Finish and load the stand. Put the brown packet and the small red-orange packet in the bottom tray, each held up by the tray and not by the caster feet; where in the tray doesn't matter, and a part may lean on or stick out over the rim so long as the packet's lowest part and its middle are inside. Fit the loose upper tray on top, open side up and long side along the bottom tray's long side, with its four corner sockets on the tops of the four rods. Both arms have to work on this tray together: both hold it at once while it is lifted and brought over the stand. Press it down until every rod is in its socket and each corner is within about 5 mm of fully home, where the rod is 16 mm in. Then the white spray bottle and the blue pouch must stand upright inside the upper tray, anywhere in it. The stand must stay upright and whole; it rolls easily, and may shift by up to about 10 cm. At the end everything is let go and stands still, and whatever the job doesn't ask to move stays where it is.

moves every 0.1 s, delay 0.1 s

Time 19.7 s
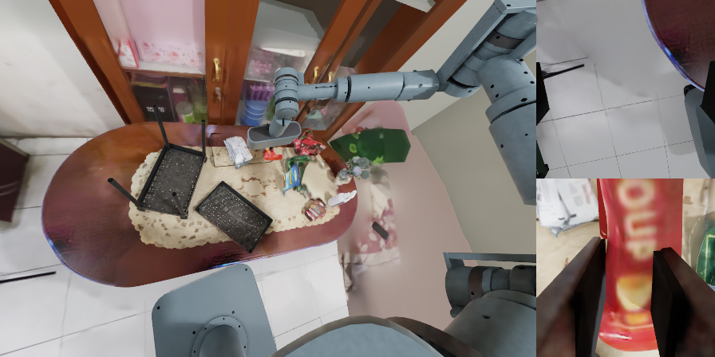C560 R535645350511594532594479527021e602529332 L345617261504598519600495505087e323536161 E473568

R449514473500481500490
R448513476500480500490
R447512480500480500490
R446512483500479500490
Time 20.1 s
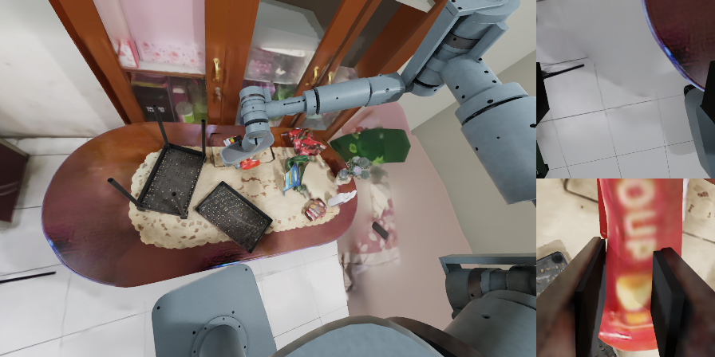C560 R515650341503594534583479551021e587534333 L345617261504598519600495505087e323536161 E473568

R446512488500478500490
R446511491500478500490
R446511495500478500490
R447513498499478500490
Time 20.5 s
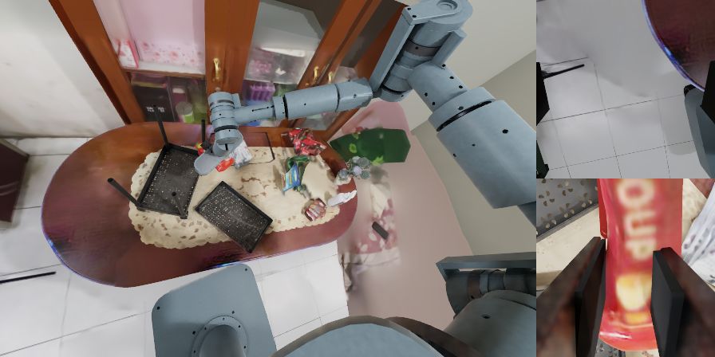C560 R488656336489594533558479579021e571541330 L345617261504598519600495505087e323536161 E473568

R450521500499479500490
R452528501500480500490
R465536502500485500490
R476542503500489500490
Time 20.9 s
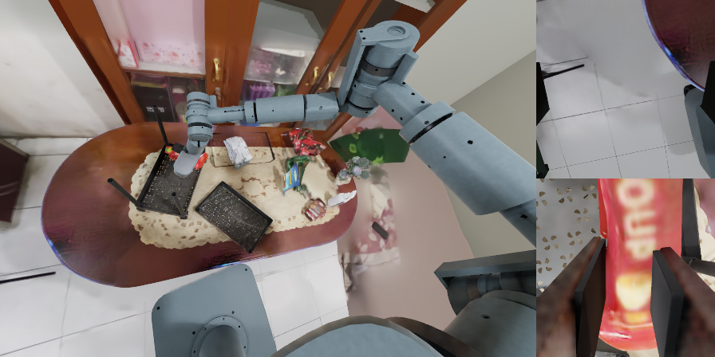C560 R466666338479594528529479593021e560551326 L345617261504598519600495505087e323536161 E473568

R487536503500493500490
R495528501
R499522502
R501519502499499500490
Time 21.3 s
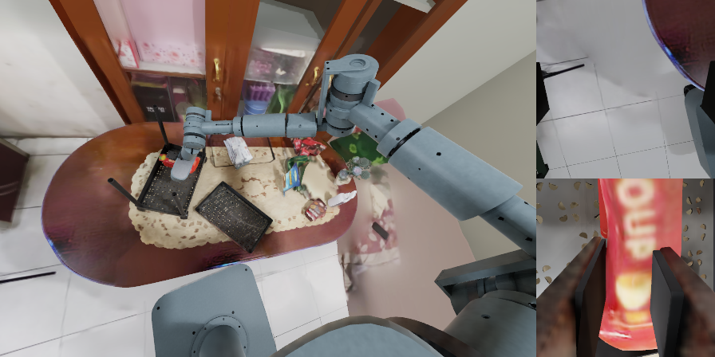C560 R461678339477594525522480596021e556562322 L345617261504598519600495505087e323536161 E473568

R501510500
R501503500
hold
hold
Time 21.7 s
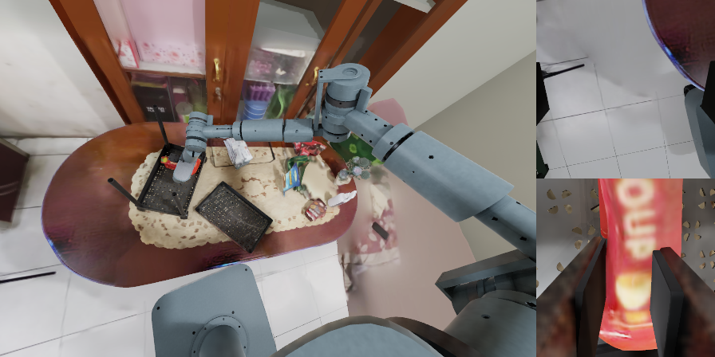C560 R461683339477594525520480596020e555565321 L345617261504598519600495505087e323536161 E473568

R500500500500500500528
R500500500500500500528
R499500499500500500519
hold
hold
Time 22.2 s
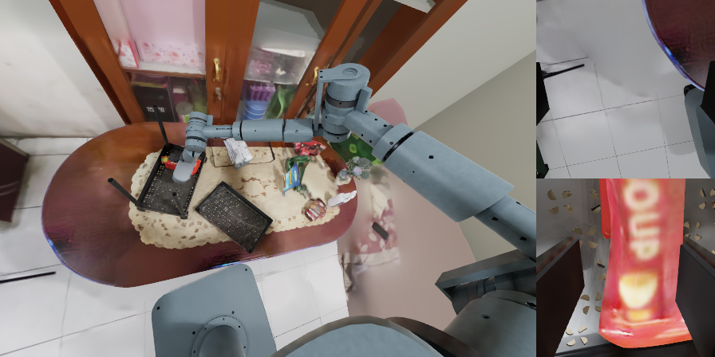C560 R461683339477594525520480596048e555565321 L345617261504598519600495505087e323536161 E473568

hold
R502489499
R502478498
R507466494500503499500
R513459491500506499500
R526462488499511499500
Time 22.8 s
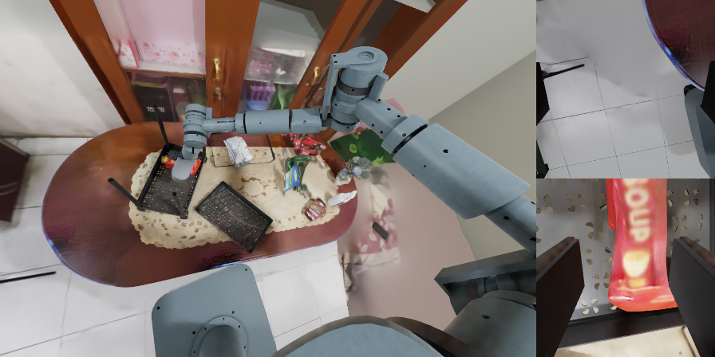C560 R464673336478594525523480595048e558557324 L345617261504598519600495505087e323536161 E473568

R539468485498516499500
R546482484498519499540
R550494484498521498540
R552501483497522498521
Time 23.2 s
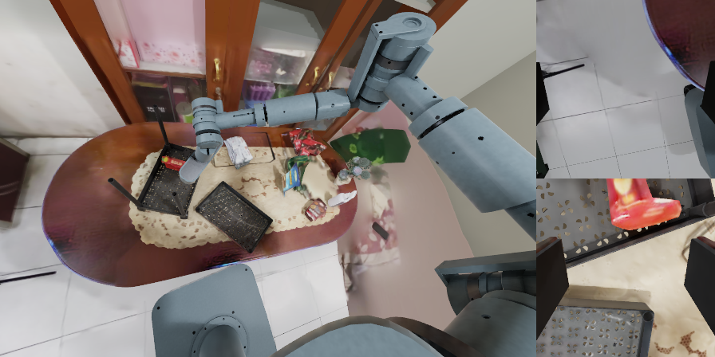C560 R480662329487596526548483586076e566546328 L345617261504598519600495505087e323536161 E473568

R551504483497522499500
R551506482496522499500
R551507482496523499500
R550508482496523500500
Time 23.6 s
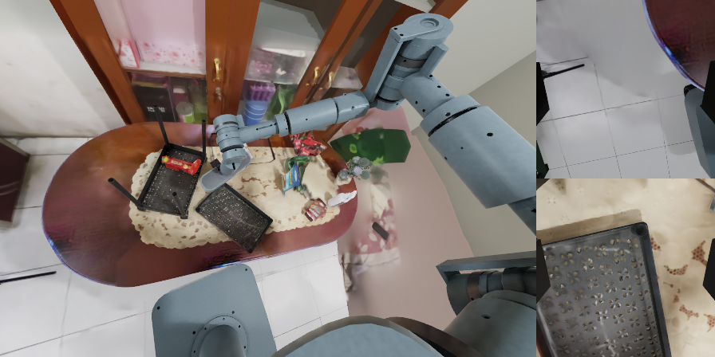C560 R500663322496597524572486568088e574545331 L345617261504598519600495505087e323536161 E473568

R550509481496523500500e533510505
R551510482496524500500
R549510481496524501500
R549509482496523501500
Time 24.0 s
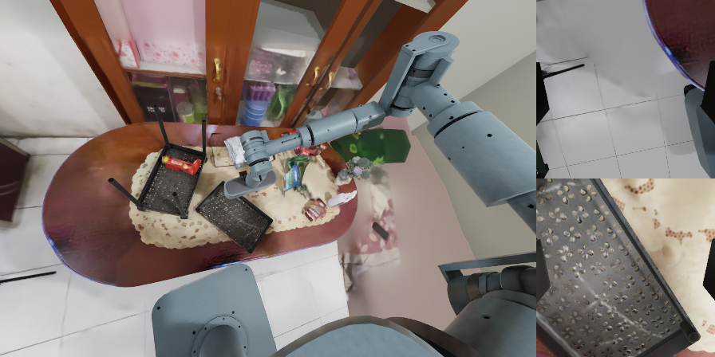C560 R524667312505598517594490533088e590549333 L345617261504598519600495505087e323536161 E473568

R550510482496523501500
R552509483497524501500
R553508485497524502500
R553507488497523503500
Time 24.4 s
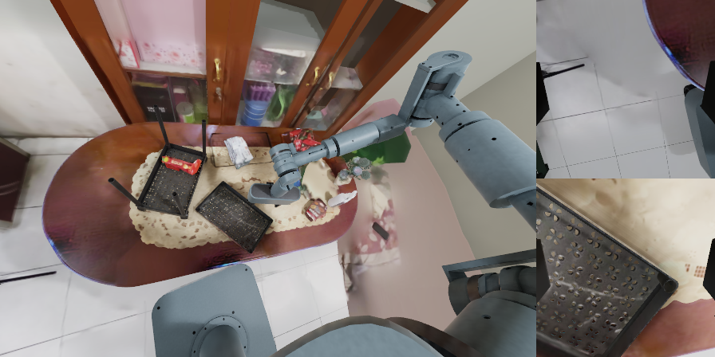C560 R546671304508599510600493496088e609551332 L345617261504598519600495505087e323536161 E473568

R555505491497523502500
R557502494497522502500
R558500498498521502500
R560497504499520502500
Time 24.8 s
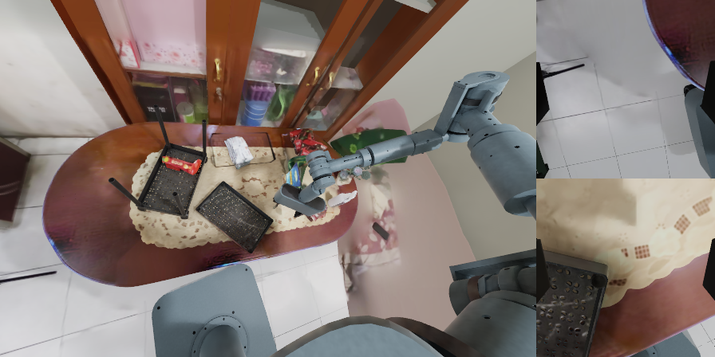C560 R570673300506600503593496463088e636549324 L345617261504598519600495505087e323536161 E473568

R560495508499519502500
R560494512499518502500
R559494515499516502500e557474449
R555498515500515502500e545480453
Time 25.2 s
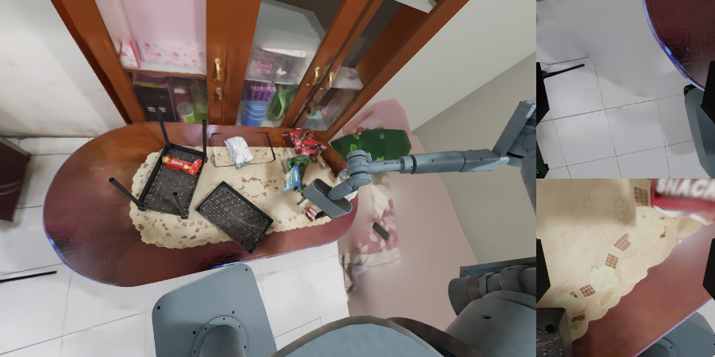C560 R595671304503600500580498440088e663541306 L345617261504598519600495505087e323536162 E473568

R549503514500513502500
R533509509500508501500
R519513505500505500500
R508508502
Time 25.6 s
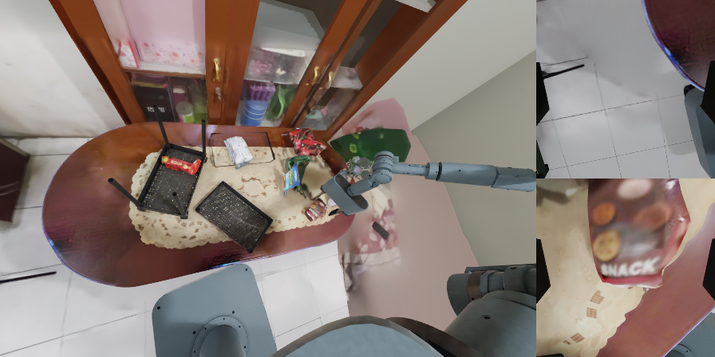C560 R612673309500600500570500428088e676536292 L345617261504598519600495505087e323536161 E473568

R503502500
hold
hold
R501513498
R502525497500498500500
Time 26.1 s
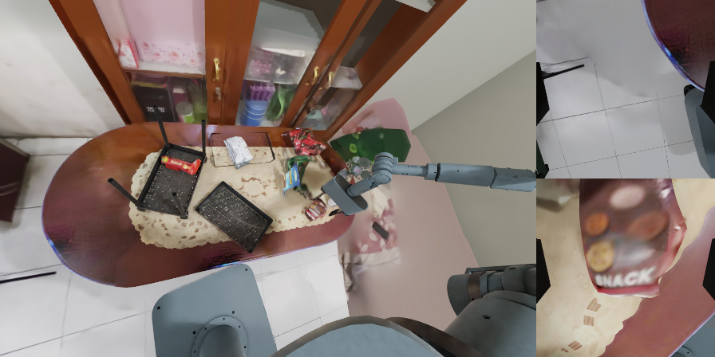C560 R614675309500600500569500427088e675537292 L345617261504598519600495505087e323536161 E473568

R502533496
R501538497
R501532497
R501524497
